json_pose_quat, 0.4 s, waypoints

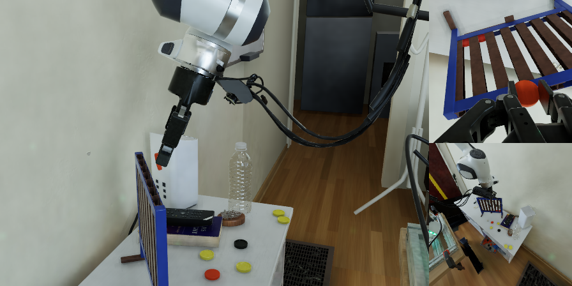R 505 -113 268, 28 30 -91, -41 89 17, 30. Camera 164 537 524, 33 -89 -30, -94 -35 0
{"arm": {"position": [0.505, -0.113, 0.268], "rotation": [0.174, -0.193, 0.958, 0.123], "gripper": 0.030}}

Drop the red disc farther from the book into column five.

{"arm": {"position": [0.518, -0.108, 0.281], "rotation": [0.245, -0.265, 0.926, 0.110], "gripper": 0.000}}
